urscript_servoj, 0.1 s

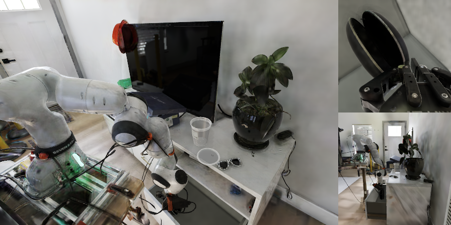R joints -60 101 10 -81 22 161 -121, 269 -235 189, 5 44 -90, -64 70 31, 11. Camera -203 -629 1168, 73 45 -52, 48 -88 -9
servoj([-1.0559, 1.7603, 0.1737, -1.4057, 0.3771, 2.8047, -2.1176])
rq_move(223)

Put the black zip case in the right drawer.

servoj([-1.1081, 1.7603, 0.2022, -1.4278, 0.2596, 2.8273, -2.0432])
rq_move(109)
